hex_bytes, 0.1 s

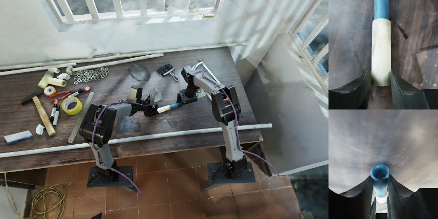R 70 969 538, -21 97 -9, 33 -2 -94, 22. L -62 963 492, 78 58 24, 31 -2 -95, 28. Camera 984, -2 89 46, 100 2 0

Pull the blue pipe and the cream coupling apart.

82F7FD7F1800800800E507E97FE7E2800800800D6D
